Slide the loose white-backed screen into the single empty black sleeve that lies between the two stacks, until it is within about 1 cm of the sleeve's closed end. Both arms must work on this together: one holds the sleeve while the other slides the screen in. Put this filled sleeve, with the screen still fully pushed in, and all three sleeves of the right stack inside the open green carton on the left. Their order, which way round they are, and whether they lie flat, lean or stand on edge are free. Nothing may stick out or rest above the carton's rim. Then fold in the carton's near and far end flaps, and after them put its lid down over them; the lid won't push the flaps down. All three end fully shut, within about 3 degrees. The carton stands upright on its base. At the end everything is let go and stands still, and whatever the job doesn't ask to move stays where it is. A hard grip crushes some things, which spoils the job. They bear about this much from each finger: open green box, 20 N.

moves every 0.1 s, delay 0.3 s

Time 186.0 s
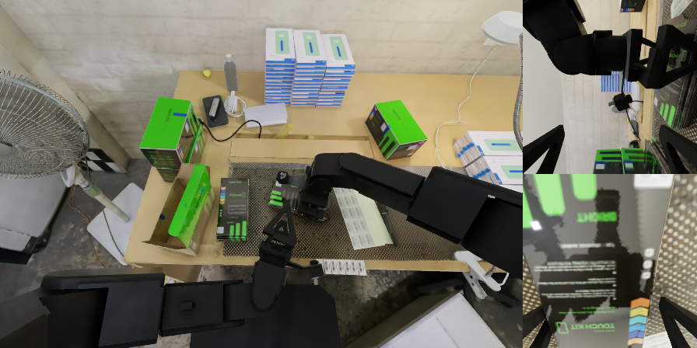C560 R537658320499600502526499596099e597577282 L515627299530500595500600500094e429598259

R499508493
R499508492
R499508493
R499504490
R498500489
R497499488
R496498488
R496499491
R497500493
R499503493
R499506493
R499509493
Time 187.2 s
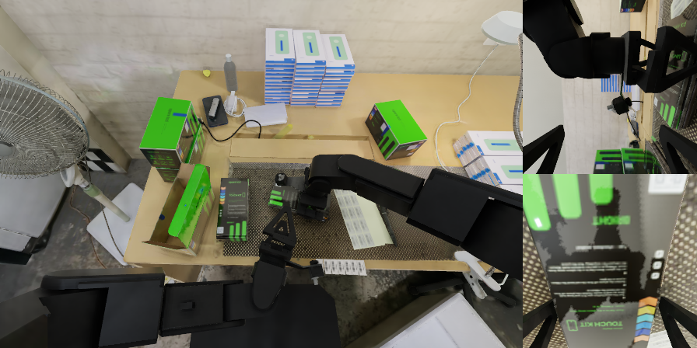C560 R536657319500600501526499597099e597577281 L515627299530500595500600500094e429598259

R499510492
R502509493
R501506493
R499505494
R499504494
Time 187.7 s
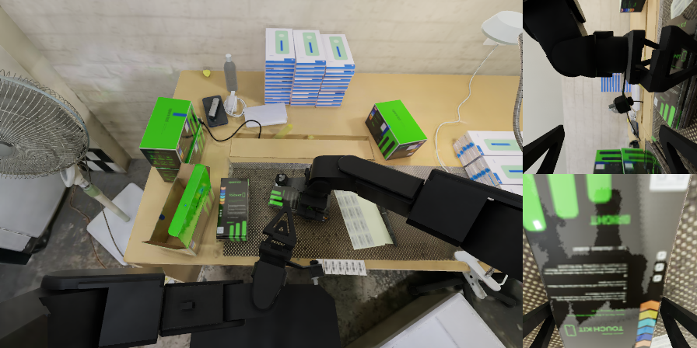C560 R536659319499600501526499596099e597578281 L515627299530500595500600500094e429598259

R499504494
R498503494
R498502497
R500500499
hold
